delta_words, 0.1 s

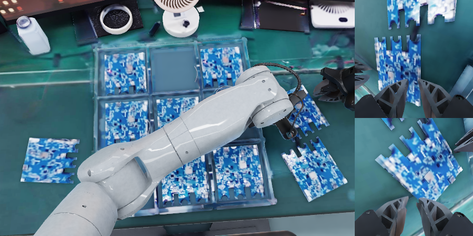R 383 774 358, -35 93 7, -88 -35 32, 19. L 271 774 300, 43 88 19, -80 47 -36, 15. Camera 805, 0 94 35, 100 0 0

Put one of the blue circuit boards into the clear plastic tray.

R left 1 down 4 near 5 tipaway 0 close 1 L left 1 down 3 near 6 tipaway 0 close 1
